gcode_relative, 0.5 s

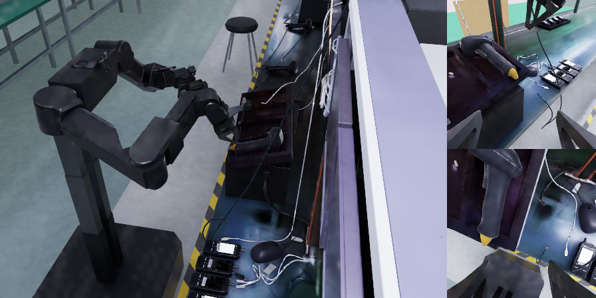R 619 -34 358, 40 26 -88, 37 -92 -11, 56. L 460 172 342, 69 -68 -26, -70 -71 0, 72. Base. Camera 801 -1120 1143, -15 78 -61, 98 19 0

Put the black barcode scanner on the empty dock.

T1 G91 G1 X0.1 Y-3.3 Z2.6 A-0.1 B-0.4 C0.0 S55.9
T2 G91 G1 X0.0 Y0.0 Z0.0 A0.0 B0.0 C0.0 S73.0
